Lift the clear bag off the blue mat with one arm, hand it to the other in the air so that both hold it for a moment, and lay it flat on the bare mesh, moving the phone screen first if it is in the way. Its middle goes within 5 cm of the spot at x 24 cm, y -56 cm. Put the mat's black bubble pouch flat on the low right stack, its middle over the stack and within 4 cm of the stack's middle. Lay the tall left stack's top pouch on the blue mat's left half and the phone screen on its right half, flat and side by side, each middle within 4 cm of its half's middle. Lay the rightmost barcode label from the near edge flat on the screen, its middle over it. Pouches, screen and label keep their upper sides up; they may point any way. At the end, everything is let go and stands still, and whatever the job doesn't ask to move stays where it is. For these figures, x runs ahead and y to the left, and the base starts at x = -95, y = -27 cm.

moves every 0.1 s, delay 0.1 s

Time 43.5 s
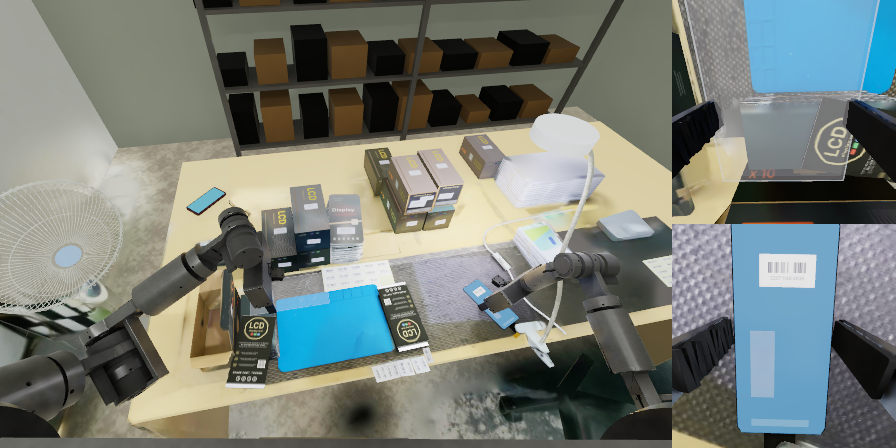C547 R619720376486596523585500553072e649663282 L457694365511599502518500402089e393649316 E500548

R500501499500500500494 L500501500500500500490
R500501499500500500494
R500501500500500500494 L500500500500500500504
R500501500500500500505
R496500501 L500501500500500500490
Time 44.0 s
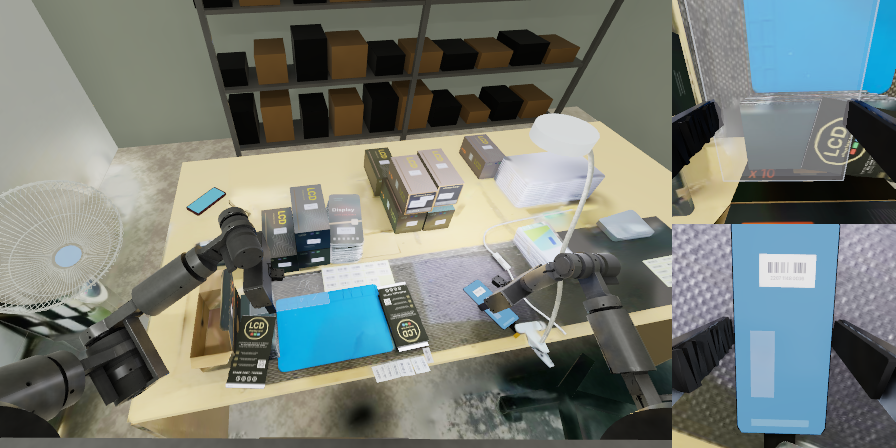C547 R619720376486596523585500553071e649663282 L457694365511599502518500402089e393649316 E500548

R492498503
R486498506 L500500500500500500504
R482498508
R481491507 L500500500500500500490
R482485505
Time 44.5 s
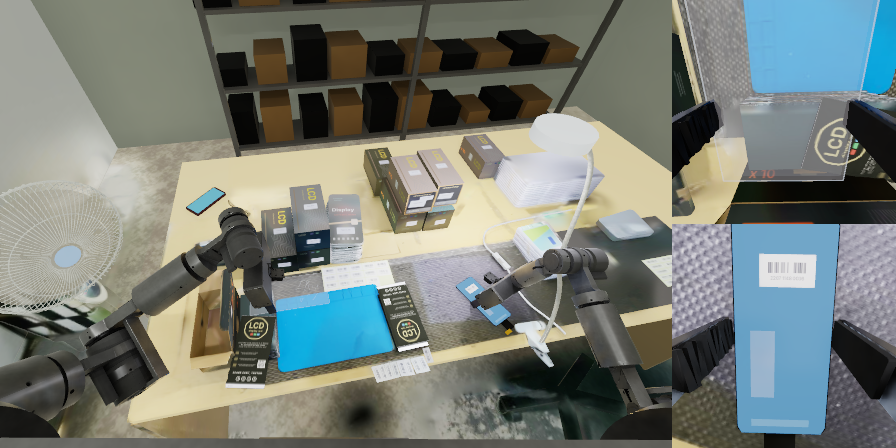C547 R613720378486596523585500553071e645664285 L457694365511599502518500402089e393649316 E500548

R486486503 L500501500500500500504
R490489502
R495495501 L500500500500500500490
hold
L500501500500500500504
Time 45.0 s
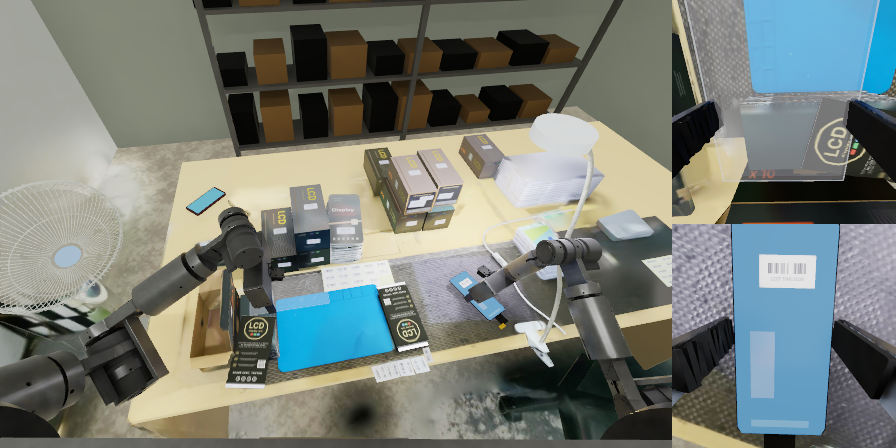C547 R607713379486596523585500553071e641664289 L457694365511599502518500402089e393649316 E500548

hold
R490499496 L500500500500500500490
R479497493
R462493493500500501500 L500501500500500500504
R448490494499499502500
